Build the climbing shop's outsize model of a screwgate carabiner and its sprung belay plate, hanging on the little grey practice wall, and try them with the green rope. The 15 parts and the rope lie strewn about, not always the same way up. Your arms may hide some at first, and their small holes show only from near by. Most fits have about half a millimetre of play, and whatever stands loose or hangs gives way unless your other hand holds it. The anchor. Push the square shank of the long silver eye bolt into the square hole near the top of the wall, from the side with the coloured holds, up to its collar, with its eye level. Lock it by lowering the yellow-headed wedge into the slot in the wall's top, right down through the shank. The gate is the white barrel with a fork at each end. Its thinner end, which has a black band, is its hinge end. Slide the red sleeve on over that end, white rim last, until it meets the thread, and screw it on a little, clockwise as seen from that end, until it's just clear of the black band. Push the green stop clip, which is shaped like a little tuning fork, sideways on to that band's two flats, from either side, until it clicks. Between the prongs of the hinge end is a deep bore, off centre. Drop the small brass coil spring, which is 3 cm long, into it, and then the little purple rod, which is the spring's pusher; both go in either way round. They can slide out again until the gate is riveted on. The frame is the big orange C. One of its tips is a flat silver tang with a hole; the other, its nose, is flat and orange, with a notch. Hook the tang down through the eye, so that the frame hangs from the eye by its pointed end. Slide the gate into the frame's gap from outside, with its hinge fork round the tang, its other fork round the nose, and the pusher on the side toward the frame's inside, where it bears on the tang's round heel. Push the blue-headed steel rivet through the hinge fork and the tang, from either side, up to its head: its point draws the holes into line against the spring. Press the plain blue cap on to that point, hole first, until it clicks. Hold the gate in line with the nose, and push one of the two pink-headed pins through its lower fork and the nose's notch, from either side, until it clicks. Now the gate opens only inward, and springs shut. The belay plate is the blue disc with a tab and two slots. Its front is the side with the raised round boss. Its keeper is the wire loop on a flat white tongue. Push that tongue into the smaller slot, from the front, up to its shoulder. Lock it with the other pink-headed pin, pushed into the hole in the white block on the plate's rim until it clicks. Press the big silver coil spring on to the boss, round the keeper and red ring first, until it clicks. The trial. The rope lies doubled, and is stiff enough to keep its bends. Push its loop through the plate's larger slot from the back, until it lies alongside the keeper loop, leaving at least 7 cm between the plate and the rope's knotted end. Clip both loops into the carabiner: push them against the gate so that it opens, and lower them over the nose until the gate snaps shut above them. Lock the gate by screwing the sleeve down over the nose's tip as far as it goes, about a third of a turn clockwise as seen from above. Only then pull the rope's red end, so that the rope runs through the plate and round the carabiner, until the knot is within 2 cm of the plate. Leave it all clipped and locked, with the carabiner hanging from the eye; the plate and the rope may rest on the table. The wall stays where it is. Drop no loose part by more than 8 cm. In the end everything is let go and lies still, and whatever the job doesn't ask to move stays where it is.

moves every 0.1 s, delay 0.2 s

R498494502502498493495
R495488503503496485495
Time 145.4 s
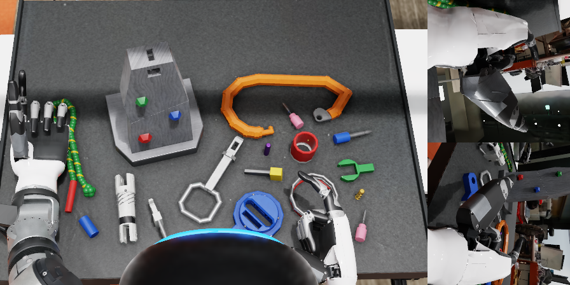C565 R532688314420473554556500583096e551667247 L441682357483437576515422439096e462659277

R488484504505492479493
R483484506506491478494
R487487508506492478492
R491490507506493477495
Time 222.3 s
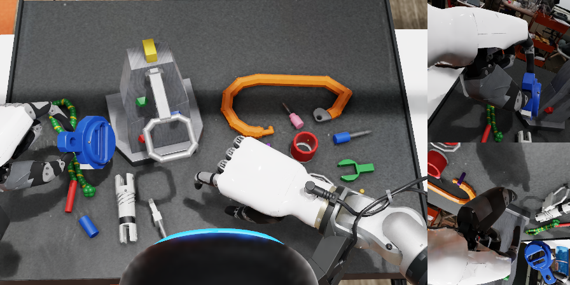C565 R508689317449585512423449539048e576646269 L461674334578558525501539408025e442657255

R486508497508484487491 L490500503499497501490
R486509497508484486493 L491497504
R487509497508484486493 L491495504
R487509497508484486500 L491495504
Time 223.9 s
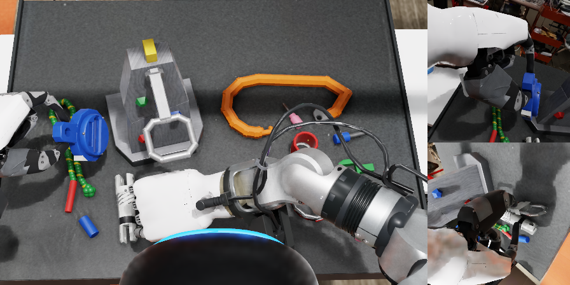C565 R492698311486596522406494466029e558642289 L459676335576560524502536407025e441655259

R496501503504496495500 L497498502
R499500504502498497500 L498499501
R500499505 L498499501
R499498504 L498498501
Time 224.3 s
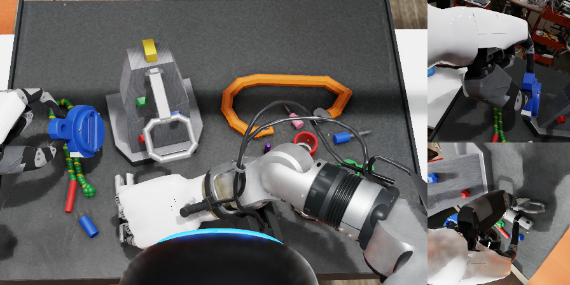C565 R490699311489596525408500460029e555641290 L458675336576560525503536407025e441655259

R498497503 L498499501
R498497504 L498498501
R498497504 L498499501
R498497504 L498499501
R498497504 L498499501
R498497504 L498499501
R499497502 L498498501
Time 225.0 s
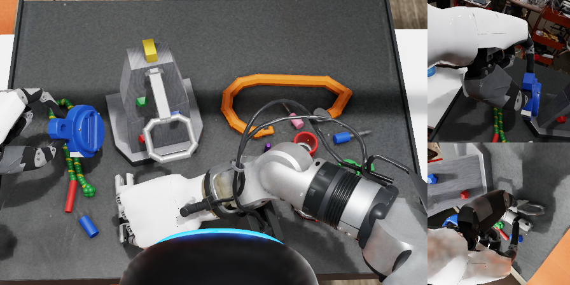C565 R491699311490596526408501460029e555641291 L458675336576560525503536407025e441655259

R499498501
hold
hold
hold
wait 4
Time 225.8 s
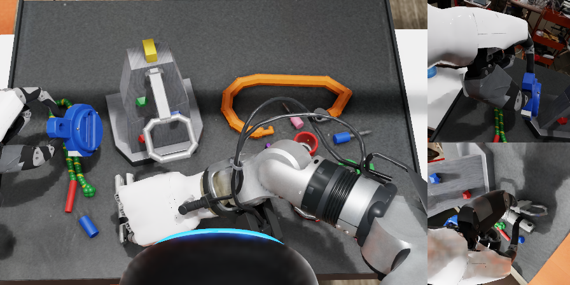C565 R491699312491596526408502460029e554641291 L457675336576560526503537407025e441655260

R498505503500501501500
R497510505
R499513508500502501500
R503515507
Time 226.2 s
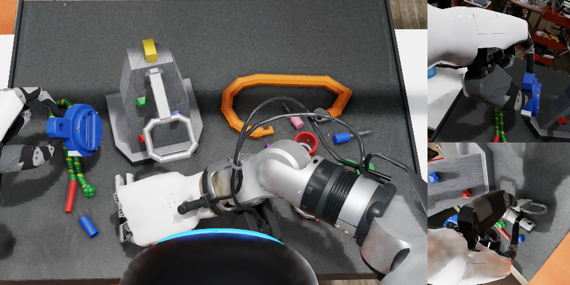C565 R489699312489596526408500460029e553641291 L457675336576560526503537407025e441655260

R503513506
R502513503
R503511502
R503511502
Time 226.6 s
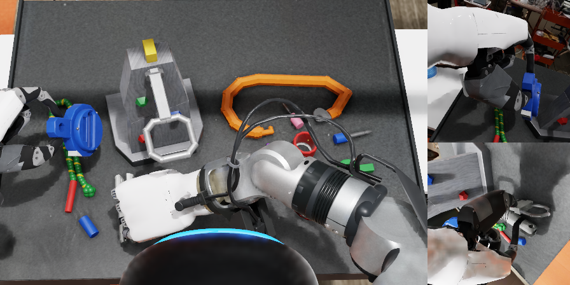C565 R488702314489596526408499461029e551642291 L457675336576560526503537407025e441655260

R504512502
R503512502
R504509501
R504507500
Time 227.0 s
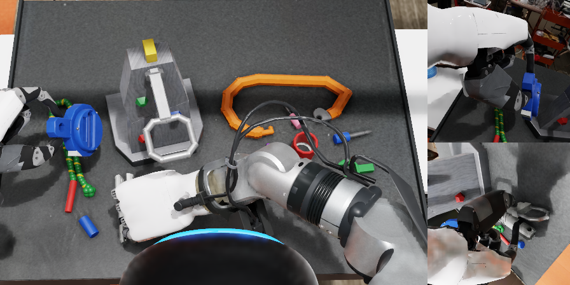C565 R488704315488596526408499461029e550642291 L457675336576560526503537407025e441655260

R504505500
R504505500
R504505500
R504505500
R504505499
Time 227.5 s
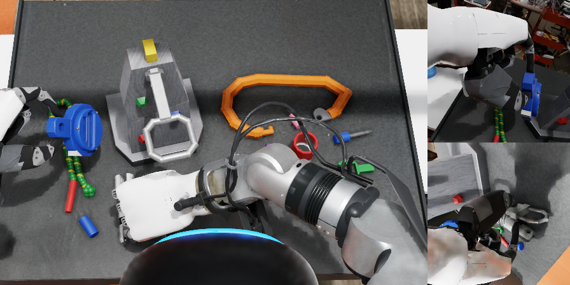C565 R488705315489596526408499462029e550643291 L457675336576560526503537407025e441655260

R503504499
R504506499
R506509498
R506509499
R505507499
R505505500
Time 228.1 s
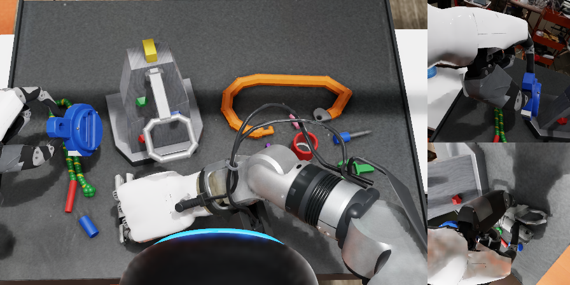C565 R488706315488596525408499461029e550643291 L457675336576560526503537407025e441655260

R504505500
R504505499
R504505500
R504505499
R504505499
R504504499501500498475
R504504500501500498475
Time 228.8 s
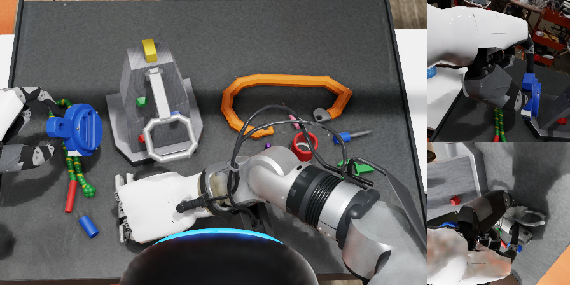C565 R489706315489596526408499462029e550643291 L457675336576560526503537407025e441655260

R503504499
R503504499
R503504499
R503504499
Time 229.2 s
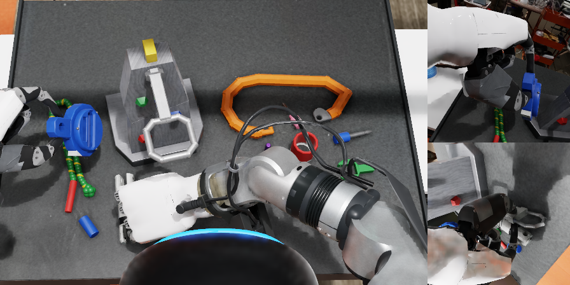C565 R489706315489596526408500462010e550643291 L457675336576560526503537407025e441655260

R503504499
R503504499
R503504499
R503504499
R503504499
R503504499
R503503499
R503495499
R503486499
R502478498
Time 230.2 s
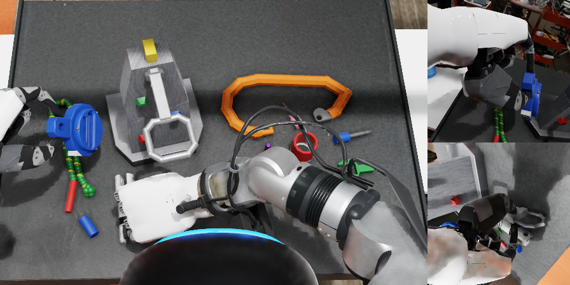C565 R489706315490596527408501462010e550643291 L457675336576560526503537407025e441655260

R497471499
R496480499
R497489499
R497495500
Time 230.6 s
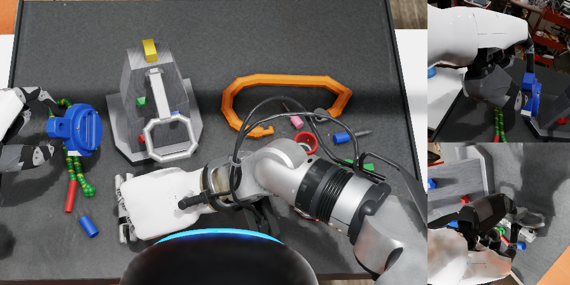C565 R490701315491596527408502462010e552641291 L457675336576560526503537407025e441655260

R497496501
R498496502
R498496502
R498496501
R498496501
R501495502495505506496
R504493503491510511496
R507493504488514515496
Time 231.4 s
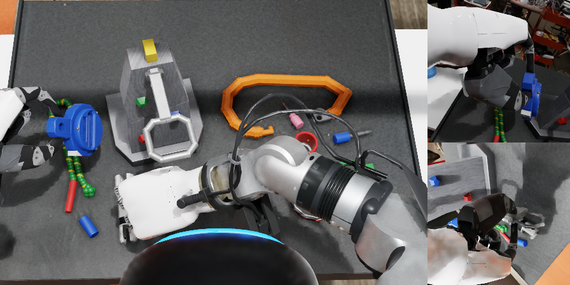C565 R490699314490596526408501462010e554641291 L457675336576560526503537407025e441655260

R507492505488515515496
R506491505488515516496
R505490505488515516496
R506491505488515516496
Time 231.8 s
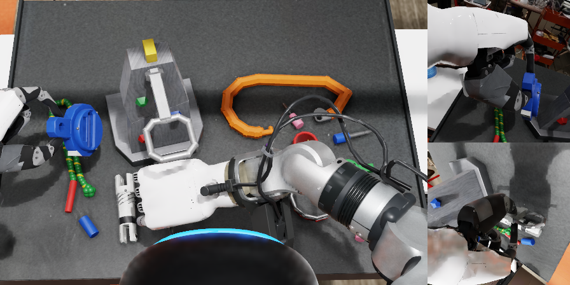C565 R493698315478597514404482479010e559643288 L457675336576560526503537407025e441655260

R506491506488515516496
R507491506488515516496
R507491506488515515496
R508490506488515515496
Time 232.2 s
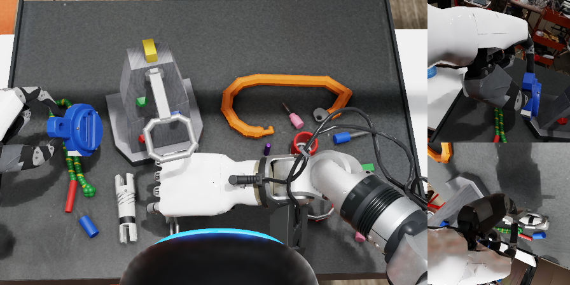C565 R496697315464593505407464499010e563645284 L457675336576560526503537407025e441655260

R508490505488515516496
R508491505488515516496
R508491505488515516496
R508491505487515516496
